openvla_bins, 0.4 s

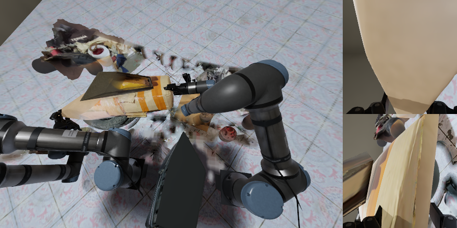R -40 -161 838, -92 2 40, 39 21 90, 68. L -740 -6 829, -39 -72 57, 16 56 81, 53. Camera 1017, -7 -38 -92

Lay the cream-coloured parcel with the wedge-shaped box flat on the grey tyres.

111 121 132 128 126 123 80 114 135 127 128 125 123 43
